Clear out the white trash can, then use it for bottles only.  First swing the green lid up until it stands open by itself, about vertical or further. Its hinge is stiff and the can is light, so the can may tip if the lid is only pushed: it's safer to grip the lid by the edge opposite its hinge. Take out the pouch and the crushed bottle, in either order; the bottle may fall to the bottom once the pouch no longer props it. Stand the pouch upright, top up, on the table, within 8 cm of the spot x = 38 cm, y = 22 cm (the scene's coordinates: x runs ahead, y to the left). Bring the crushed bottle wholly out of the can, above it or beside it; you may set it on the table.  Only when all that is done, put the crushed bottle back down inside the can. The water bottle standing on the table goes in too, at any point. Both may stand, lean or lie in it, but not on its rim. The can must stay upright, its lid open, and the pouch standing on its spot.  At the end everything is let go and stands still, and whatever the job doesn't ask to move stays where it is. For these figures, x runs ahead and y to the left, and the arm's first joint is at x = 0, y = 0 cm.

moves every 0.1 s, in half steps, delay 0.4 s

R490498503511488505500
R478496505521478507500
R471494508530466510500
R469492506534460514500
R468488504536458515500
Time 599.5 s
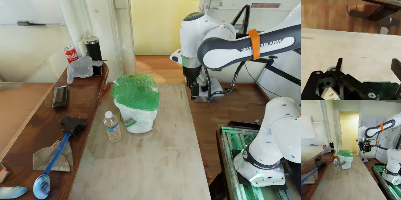C543 R547627394516599505508504400089e642535337

R473486506537458517500
R473486506537456517500
R474486503536456515500
R474486503536456515500
R472486502536456515500
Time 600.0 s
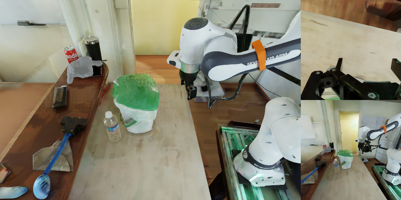C543 R540626396506596528528525407089e645536336

R472486504536456515500
R474486505536456515500
R475486507536458513500
R477486507536458513500
R475484507536458513500
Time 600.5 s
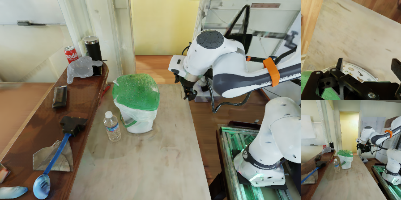C543 R534625397490588546545545423089e651538333

R475484507536460515500
R475484507536462515500
R476486505534462516500
R474486503534462516500
R474488501534462516500
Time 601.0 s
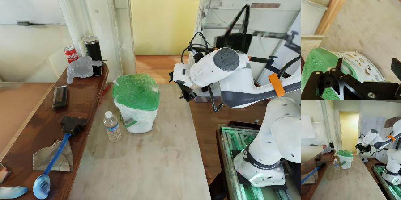C543 R526623399468574559559565451089e653539329

R472490502532466514500
R474496501526470511500e467486506
R470494504519474510500e476486529
R466490504517476508500
R464488505515476508500
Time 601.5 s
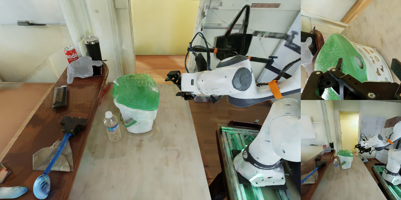C543 R522621399448556564560578481089e652539324

R462490503515476510500
R469490506513480508500
R475490507509488507500
R481490507505494505500
R487490508
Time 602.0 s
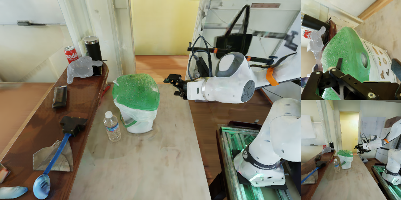C543 R518620399435545561558581503089e649538327

R489492508
R491492507
R491492507
R491492507
R491492509
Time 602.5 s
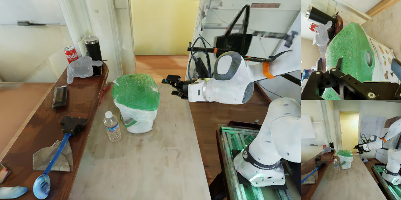C543 R517620399432542560557582507089e650538331

R491492509
R493494507
R493496505
R495496505
R495496505
R495496505
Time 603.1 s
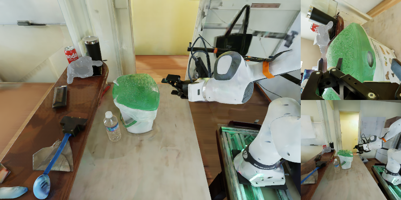C543 R517620400431542560556582507089e650537332

R495496505
R495496505
R495496505
R497498504
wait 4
R480514503499500506500
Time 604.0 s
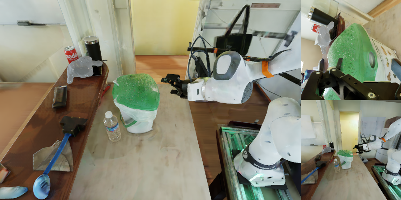C543 R516619400431541560556583507089e649537333

R458530505498498512500
R446540507498496512500
R441544508497496508500
R443540512
R448534515
R453528514
R456528516
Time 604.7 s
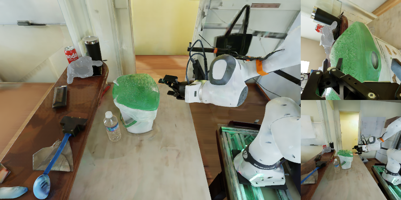C543 R510624401428536559550587508089e643536339

R463510511
R471494506
R486468504
R500448502
R510424499498502498491
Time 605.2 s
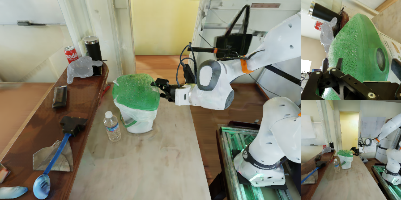C543 R501627403427536558549587508089e633533343

R518404498497500496491e574510482
R518386496500500498488e579512473
R517380494
R513386492500498498491
R509396491500498498495
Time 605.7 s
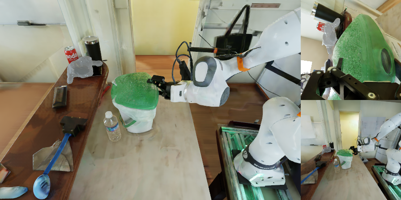C543 R499621404428536559549587507079e633534342

R498416488501496496491
R490432487
R492456487
R496472488
R501484490
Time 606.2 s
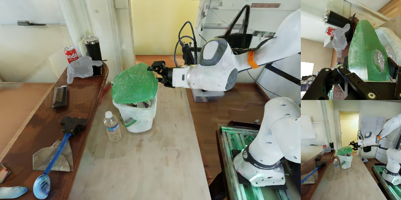C543 R499603405428536560548587506070e641535339

R503490492
R503490492
R503490492
R503490492
R503490492
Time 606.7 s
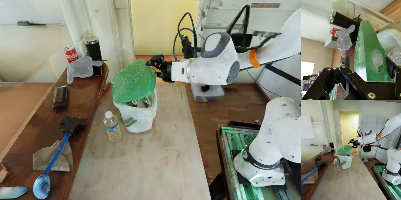C543 R498598404428535560549587507065e641535337

R503490492
R503490492
R503492494
R503496494
R503498496
R503498496
R503498496
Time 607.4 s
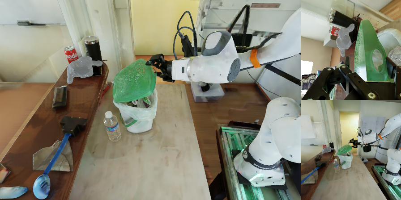C543 R498598404428537559550586507065e641535336

R503498496
R503498496
R503498496
R503498496
R504500497
R504500497
R504502499
R504504499
R504504499498502500460
R504504499498502500460
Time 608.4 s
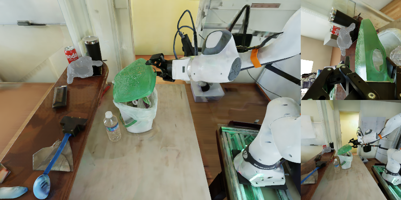C543 R498597403427536558550586508065e641535336

R504504499500500500460
R504504501500500500460
R506504503500502500460
R506504503500502500464
R506504503500502500466
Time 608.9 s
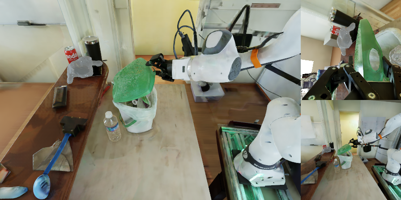C543 R498597403427537558550587507041e641535336

R506504503500502500466
R506504503500502500466
R506504503
R504504503
R504504503
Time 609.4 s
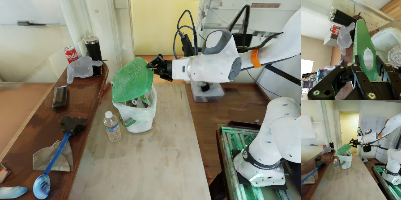C543 R498597403427537558550587507033e641535336

R503504504
R496492503501500494490
R490482501502500486490
R486472500503500479490
R480466501505500477490
R472466502507498473490
R466466502506498471490
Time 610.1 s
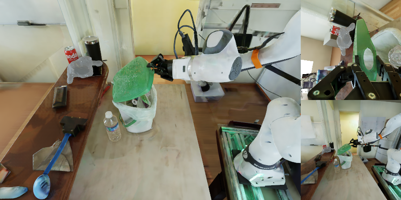C543 R498595403429539559552585507033e641535334

R460462501508498469490
R454462500507500465490
R439458498509500460490
R429456495508500455490
R417458495510498452490
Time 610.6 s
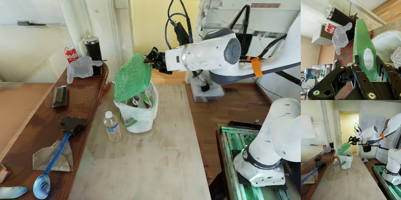C543 R495589402435548559564577508033e640535331

R409460496508498451490
R403466497507500449490
R399468497507500449490
R395474498509502448490
R393480498509502448490
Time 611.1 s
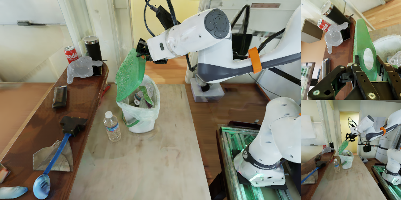C543 R487580400448560561580558512033e634534335

R413490499507504461490
R417496501505504465490
R426498502506504467490
R434498503506504467490
R444502501505504473490
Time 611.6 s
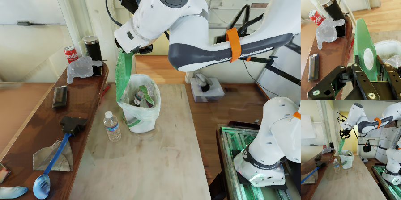C543 R474574398465569563593533515033e616533339

R448506501503504477490
R454508500503504479490
R458508500503504479490
R462508499504504481490
R462510499504504481490
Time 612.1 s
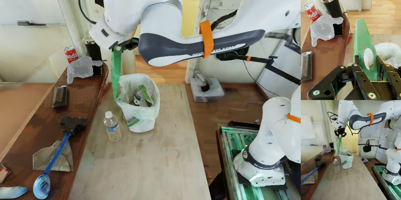C543 R465572398475572565597519515033e600536340

R463510497504504483490
R465510497504504483490
R469510498502504488490
R476512499503504490490
R482512498503504492490
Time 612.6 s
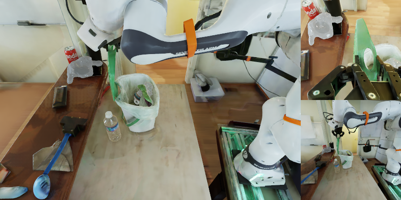C543 R461572398482573566598511516033e592538341

R486512498503504494490
R490512497503504494490
R490512497501504494490
R490512497501502494490
R490512497501502494490
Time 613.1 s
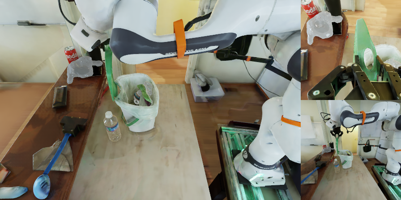C543 R458572398484573566598508516033e587540341

R490512497501504494490
R490512497501504496490
R490512497501504496490
R490512497501504496490
R490512497501504496490
R490514497501504496490
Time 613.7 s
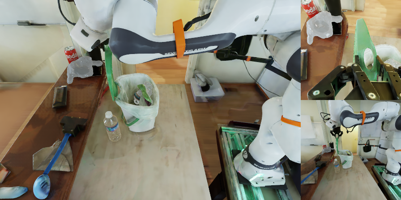C543 R458572398484573566598507516033e587541341

R490518497501504496490
R490518497501504496490
R490520497501504496490
R490520497501504496490
R490520497501504496490
R490520497501504496540
R490520497501504496540
R498484466501504496540
R504440437502504498540
R532418433502502500540
R559414442502502502532
R570434467502500502523
R590458492502504502514
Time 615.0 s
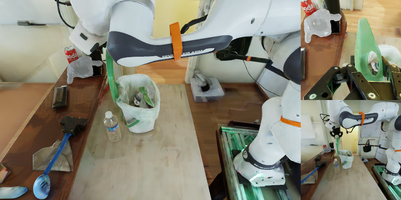C543 R458573395487574566599504515057e586541340

R606480506500504502506
R615494513500506502500
R608518520493520509500
R596540524488532518500
R580560524483542522500
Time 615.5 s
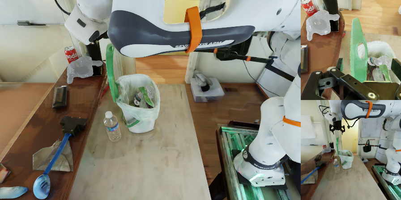C543 R468562388488574566599505514088e592538338

R568570525479546525500
R556572525479546527495
R550570526480546529495
R546568524480546529493
R544566525478548531500
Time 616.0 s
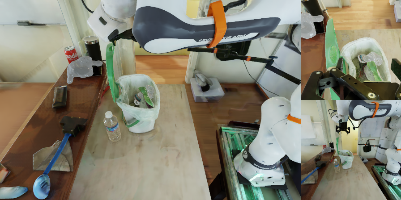C543 R480568392495578562599511495088e601535339

R541564523478548531500
R539564523478548531500
R539564523480548531500
R539564521480548531500
R539564521480548531500
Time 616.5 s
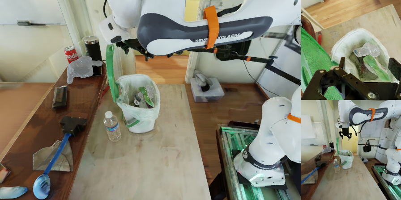C543 R487583398502586550590521461081e603535341

R539564519480548531500
R537564519480550529495
R535564518480550529495
R528544510485536524500
R523540507487532522500
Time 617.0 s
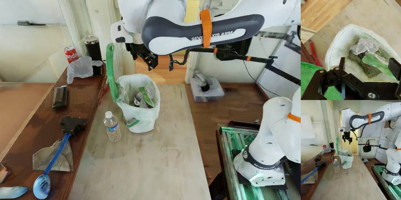C543 R492594402503592539573525436081e605534342

R519536504489530522500
R517534504489530522500
R516524502492524517500
R514522502492520517500
R512518498494518515500
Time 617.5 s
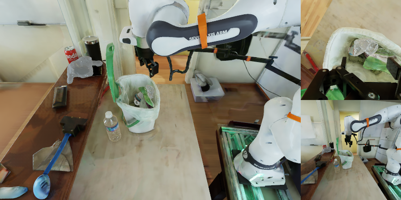C543 R495605406501596528553523419076e606534344

R510518499494518515500
R510516499494518515500
R510516501494518515500
R508516501494516515500
R508514501496516513500
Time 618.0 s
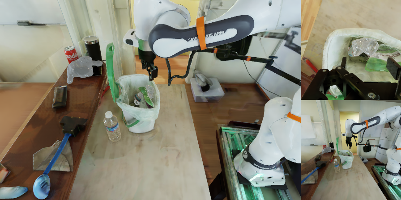C543 R496610407499597523542522412076e607534345

R508508499497512510500
R508504499499508508500
R508500497499506508500
R508498499499504508500
R508498499501504508500
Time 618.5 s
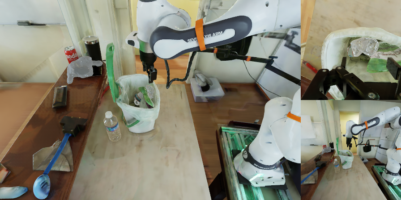C543 R496613407497598520533520408076e607534345

R508498499501504508500
R508498499501504508500
R508498499501504508500
R508498499501504508500
R508498499501504506500
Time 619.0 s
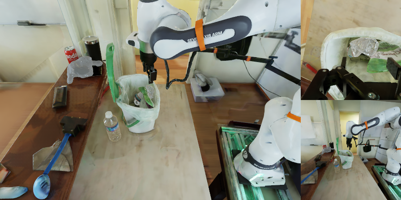C543 R496613407496598520533520408076e607534345

R508498499501504506500
R508496499501504506500
R508496499501504506500
R508496499501504506500
R508496499501504506500
R508496499501504506500
R510498499501502506500
R510498499
R510498497
R506498497
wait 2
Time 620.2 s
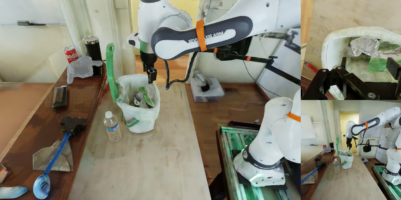C543 R496613407495598520531521407076e608534345

hold
hold
R500520500502506498500
R498540500501510496500
R496560503501514494508
R490570503503514492508
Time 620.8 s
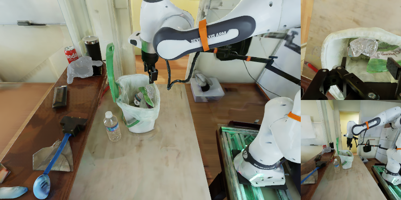C543 R497613407494598520531521407076e609534345

R489578511505510491507
R488578518505506493500
R489574522505502495500
R491566523505500495500
R495548523505500495500
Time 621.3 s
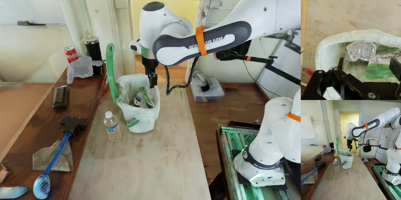C543 R497622406497598519524519405084e607534345

R497540523506500497500
R497532521
R497530521
R496526519
R496524519505500495500
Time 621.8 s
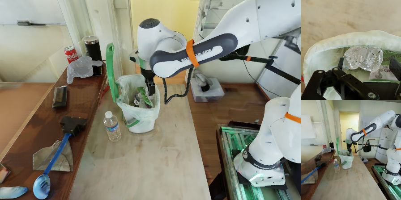C543 R496634408499598519523519404084e602535346

R496524519505500495500
R496524519505498495500
R494522519
R496520519
R496514519504498497460
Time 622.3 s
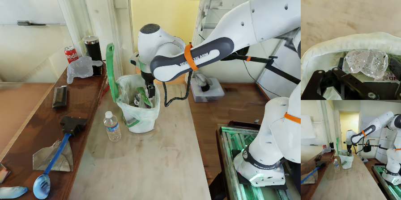C543 R497637408499598519522519404084e601536347

R496510517504498497460
R496508517504498497460
R496506515504498497460
R496508513504498497460
R498508512503498496460
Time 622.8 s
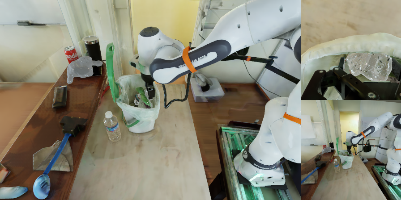C543 R496639409499598519522519404073e600536347

R498508512503498496460
R498508512503498496490
R498508512503498496490
R498508512503498496490
R498508512
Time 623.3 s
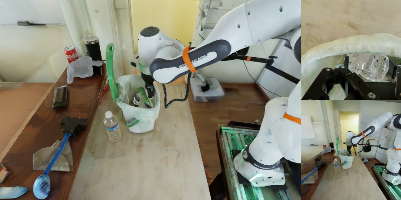C543 R496639409499598519522519404067e600536347

R495508511
R495508511
R497508508
R499508506
R499508504
R499508504
R499508504
R499508504
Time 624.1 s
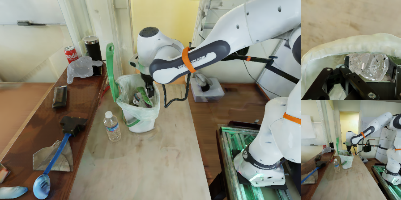C543 R496639410499598521523521405066e599536347

R499508504
R501506504
R500506502
R502506502
R502506500
R502506500
R502506500
R502506500
R502506500
R502506500
R502506500
R502494500
R502482500
R502448500
R502416502
R506386499
R510366497500498498460
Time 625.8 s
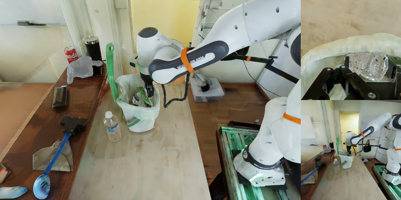C543 R496639411499598521523521405066e599537347

R519350491498498500460
R525340489498496500460
R530334486498496500460
R534332483
R534334483
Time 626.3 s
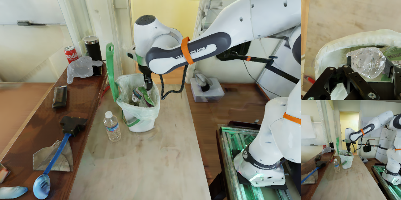C543 R495625413500598522522521405059e601536347

R534338481
R526364480496494499490
R517388480496494499490
R512428480496494499490
R507458479496494499490
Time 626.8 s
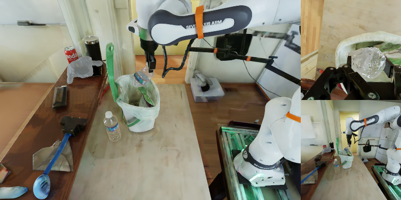C543 R499595414500597523521522405059e606534346

R503476477496494499490
R503484477496494499490
R503484477496494499490
R503482479496496499490
R505482479496496499490
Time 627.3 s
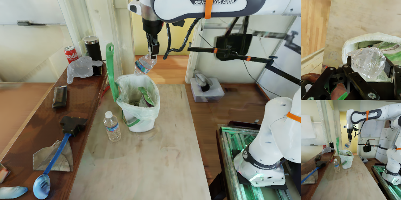C543 R500586414500597523521522405059e607534345

R505480479496496499490
R505480479496496499490
R505480479496496501490
R505480479496496501490
R505482479496496501490
R505482479496494501490
R515486506491500509490
R525490533488504518490
R534494558485508526490
R530494546487504524490
R534504544486504528490
R533510538484504530490
